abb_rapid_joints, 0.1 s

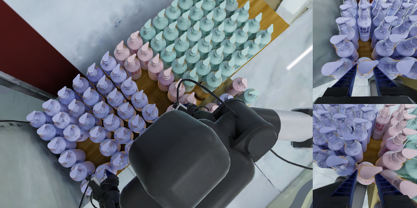R joints 43 -49 36 -145 27 40 -47, 162 -180 190, 66 21 -73, 30 -95 0, 49. L joints 55 26 -10 -143 4 34 78, 188 259 189, 69 -4 -72, -6 -100 0, 49. Camera 119 -17 1230, 12 -12 -99, -69 -72 0
T_ROB_R: MoveAbsJ [42.8,-48.9,36.4,-144.9,27.1,40.1,-47.0], vmax, fine, tool0;
T_ROB_R: g_MoveTo 49.5;
T_ROB_L: MoveAbsJ [54.9,25.5,-10.1,-142.8,4.0,33.6,77.5], vmax, fine, tool0;
T_ROB_L: g_MoveTo 49.4;

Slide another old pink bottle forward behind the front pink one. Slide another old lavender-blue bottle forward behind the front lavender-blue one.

T_ROB_R: MoveAbsJ [43.1,-48.9,36.3,-144.7,27.4,39.8,-46.9], vmax, fine, tool0;
T_ROB_R: g_MoveTo 50.1;
T_ROB_L: MoveAbsJ [55.3,25.5,-10.2,-142.7,3.9,33.4,77.6], vmax, fine, tool0;
T_ROB_L: g_MoveTo 49.9;
